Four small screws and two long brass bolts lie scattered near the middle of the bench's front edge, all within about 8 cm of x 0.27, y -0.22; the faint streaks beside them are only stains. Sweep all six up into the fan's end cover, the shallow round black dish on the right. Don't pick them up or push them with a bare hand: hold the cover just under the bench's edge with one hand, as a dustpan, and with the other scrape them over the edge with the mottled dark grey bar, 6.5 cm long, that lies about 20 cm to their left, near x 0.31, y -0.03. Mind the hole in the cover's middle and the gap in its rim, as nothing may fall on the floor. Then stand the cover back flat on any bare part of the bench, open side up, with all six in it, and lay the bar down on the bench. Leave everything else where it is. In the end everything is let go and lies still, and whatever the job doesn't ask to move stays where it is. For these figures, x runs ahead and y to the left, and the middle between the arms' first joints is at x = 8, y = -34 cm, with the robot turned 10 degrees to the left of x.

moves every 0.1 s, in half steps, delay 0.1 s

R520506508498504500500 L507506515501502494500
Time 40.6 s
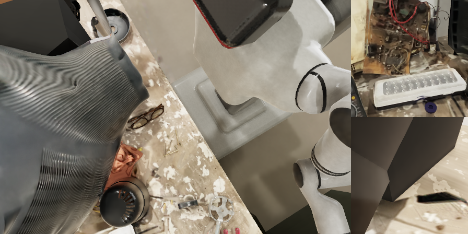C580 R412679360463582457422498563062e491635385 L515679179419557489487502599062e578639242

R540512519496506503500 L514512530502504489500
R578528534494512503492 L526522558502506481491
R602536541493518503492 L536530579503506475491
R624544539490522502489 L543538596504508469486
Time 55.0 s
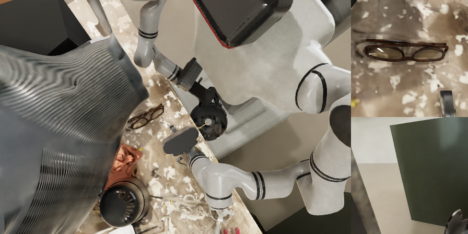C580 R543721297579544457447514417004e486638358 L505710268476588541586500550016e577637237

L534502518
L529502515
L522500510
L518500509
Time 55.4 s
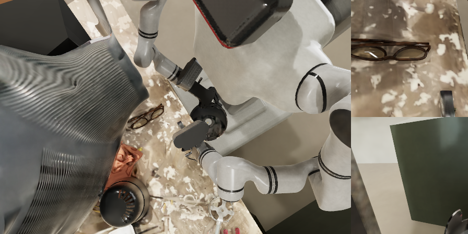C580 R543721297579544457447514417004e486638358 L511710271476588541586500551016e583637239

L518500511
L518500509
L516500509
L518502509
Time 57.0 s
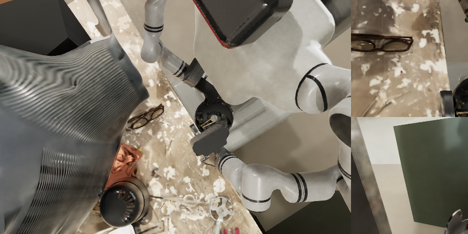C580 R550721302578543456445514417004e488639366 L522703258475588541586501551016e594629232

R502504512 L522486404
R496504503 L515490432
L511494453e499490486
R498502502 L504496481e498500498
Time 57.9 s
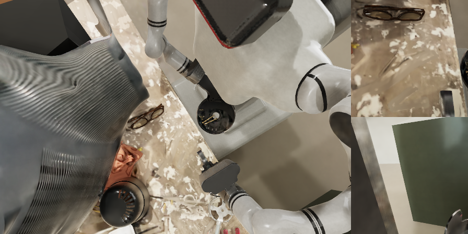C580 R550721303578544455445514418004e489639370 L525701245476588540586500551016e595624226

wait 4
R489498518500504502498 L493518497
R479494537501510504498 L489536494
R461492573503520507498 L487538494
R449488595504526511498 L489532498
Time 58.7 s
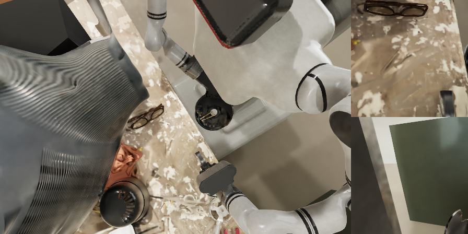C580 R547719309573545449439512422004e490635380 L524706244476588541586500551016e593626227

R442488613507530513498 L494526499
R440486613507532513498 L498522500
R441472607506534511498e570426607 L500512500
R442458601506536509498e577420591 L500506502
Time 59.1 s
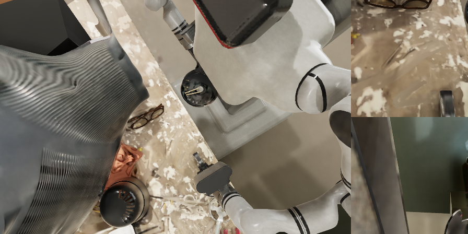C580 R534715329556553436422507438004e498622404 L523710243476588541586500551016e592627228

R448442588503538507498
R446434578503540507498
R436450539503532506498
R431470509502526502498
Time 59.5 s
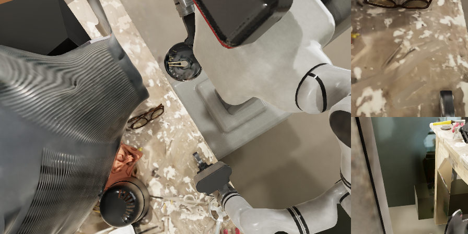C580 R521703342534557425408504461004e509609416 L523710244476588541586500551016e592627228

R408488467499522504498
R399500450499520504498
R390502436499518504498e479532484
R389502434499518504498e478536480
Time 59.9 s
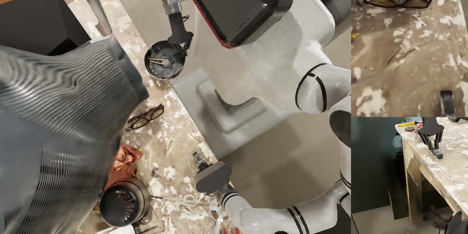C580 R503702335523558422403503475004e507609416 L523711243476588541586500551016e592627228

R402502437497516505498
R409502442497514505498
R437508459499510504498
R460514473499506504498
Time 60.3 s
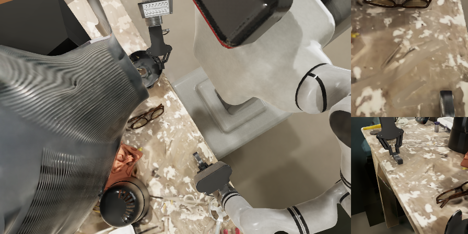C580 R486703325513558419401500484004e503614413 L523711244476588541586500551016e592627228

R483524487
R490526490
R496512491
R497502493
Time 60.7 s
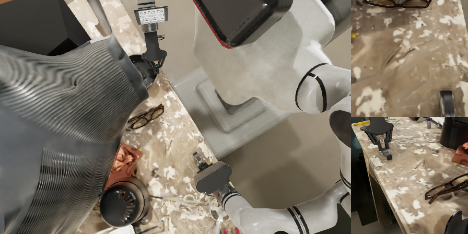C580 R484708324512558419401500486004e501617410 L523711244476588541586500551016e592627228

R497500496
R497500496
R497500496
R497498496
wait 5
R500500500500500500522 L500500500500500500519
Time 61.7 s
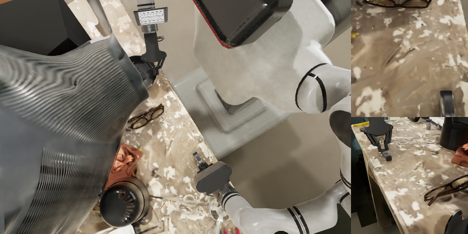C580 R483708323512558419401500486005e501618410 L523711244476588541586500551016e592627228

R500500500500500500522 L500500500500500500519
R500500500500500500517 L500500500500500500516
hold
hold
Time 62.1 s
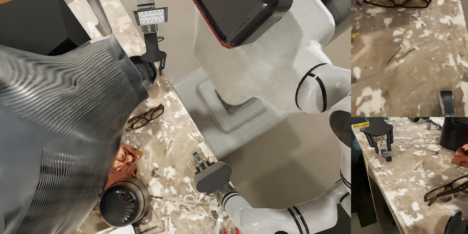C580 R483708323512558419401500486023e501617411 L523711244476588541586500551033e592627228

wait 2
R498480509 L501480496
R497460517 L503460493
R486460545508508500500 L513442473
R478468567514516499500 L527434458
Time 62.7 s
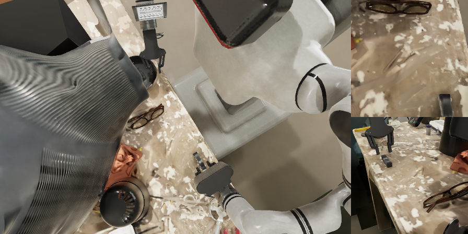C580 R482701325510558419401499487023e503612414 L523704242475588541586500551033e593625226

R467482592522526500500 L527448458
R461490605528532499500 L521464471
R470496587524526499500 L511482486
R480498563516518499500e527464513 L505492493
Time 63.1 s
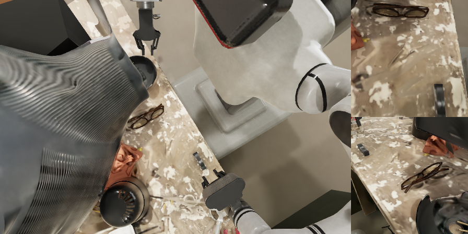C580 R475698342496570428400500506023e507600420 L527696236476588541586500551033e596620222

R492500530508510498500e519488504 L504498497
R502502512
R504500501
R503502504
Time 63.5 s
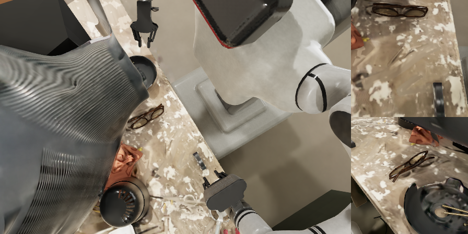C580 R473697346493572431400500510023e509597421 L527696236476588541586500551033e596620222

R503502504
R503502504
R503502504
hold
hold
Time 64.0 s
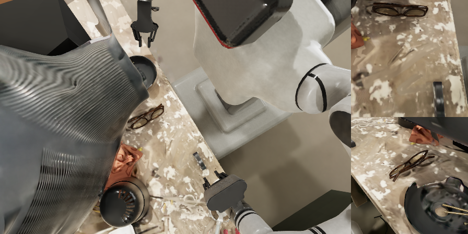C580 R474697346493572431400500510023e509597421 L527696236476588541586500551033e596620222

hold
hold
hold
hold
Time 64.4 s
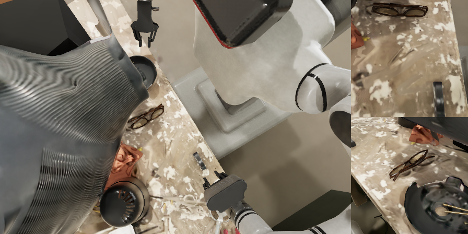C580 R474697346493572431400500510023e509597421 L527696236476588541586500551033e596620222

hold
hold
hold
hold
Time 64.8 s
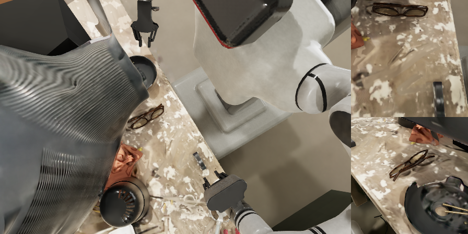C580 R474697346493572431401500510023e509597421 L527696236476588541586500551033e596620222

hold
hold
hold
hold
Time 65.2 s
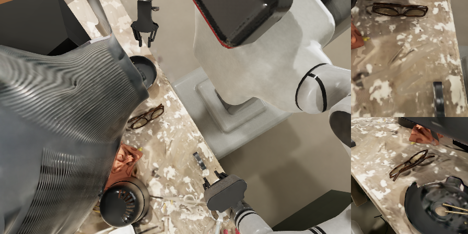C580 R474697346493572431401500510023e509597421 L527696236476588541586500551033e596620222

done
